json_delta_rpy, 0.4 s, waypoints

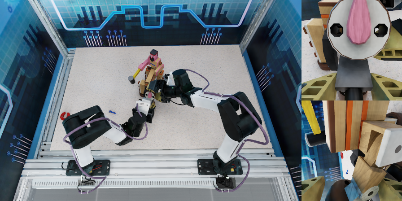R 339 6 133, 27 86 -43, -9 -42 -90, 64. L 296 23 84, 91 -34 -26, -35 -94 1, 38. Camera -165 -2 933, 49 1 -87, -1 -100 -2

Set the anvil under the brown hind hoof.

{"right": {"position": {"x": -0.1, "y": 0.0, "z": -0.1}, "rotation": {"roll": 0.0, "pitch": 0.1, "yaw": 0.0}}, "left": {"position": {"x": 6.9, "y": -4.2, "z": -4.4}, "rotation": {"roll": 0.3, "pitch": 0.0, "yaw": -0.7}, "grip": 0.24}}
